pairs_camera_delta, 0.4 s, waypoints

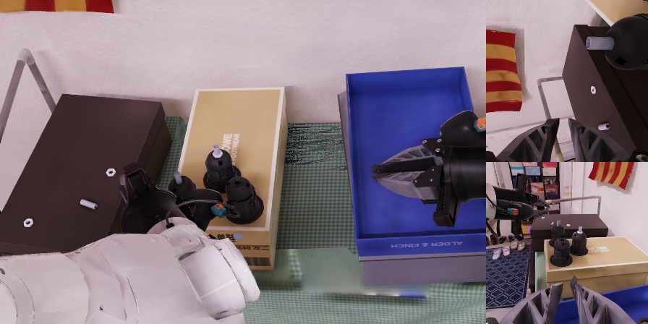R 169 20 912, -85 8 53, 28 -77 57, 15. L -154 31 990, -43 -42 80, 24 80 55, 16. Camera 957, -14 -61 -78

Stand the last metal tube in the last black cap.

R: position x=+0 y=+0 z=+0 rotation rx=+0.0 ry=+0.0 rz=+0.0 grip=+1 | L: position x=-11 y=-4 z=+3 rotation rx=+6.3 ry=+2.6 rz=-23.9 grip=+1
